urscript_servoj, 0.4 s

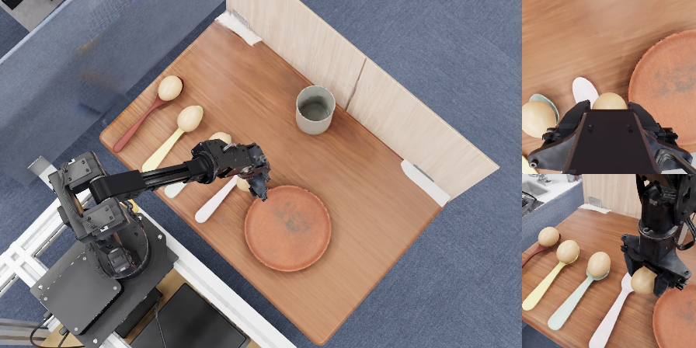R joints -19 0 41 2 40 -3, 241 -81 53, 9 -2 -100, -30 -95 -1, 38. Camera 51 -298 1210, 17 18 -97, 67 -74 -2
servoj([-0.3367, 0.0083, 0.7208, 0.0423, 0.7051, -0.0566])
rq_move(63)

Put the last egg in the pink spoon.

servoj([-0.2480, 0.0051, 0.7447, 0.0828, 0.6381, -0.2453])
rq_move(98)
